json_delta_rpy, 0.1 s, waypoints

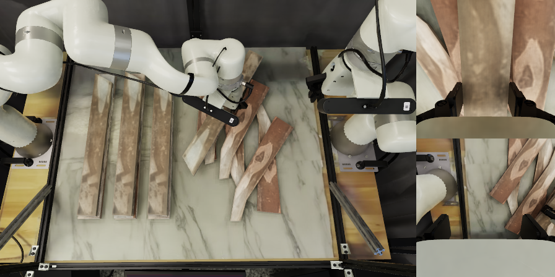R 2 -360 299, 0 0 -100, 1 100 0, 88. L 100 -110 59, 0 0 -100, -49 -87 0, 61. Camera -343 -59 954, 34 0 -94, -1 -100 -1

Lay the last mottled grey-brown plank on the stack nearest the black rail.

{"right": {"position": {"x": -0.2, "y": 0.1, "z": 0.6}, "rotation": {"roll": -0.1, "pitch": 0.0, "yaw": 0.1}, "grip": 1.00}, "left": {"position": {"x": -9.7, "y": 50.1, "z": 30.0}, "rotation": {"roll": -0.1, "pitch": -0.1, "yaw": 0.1}, "grip": 0.57}}
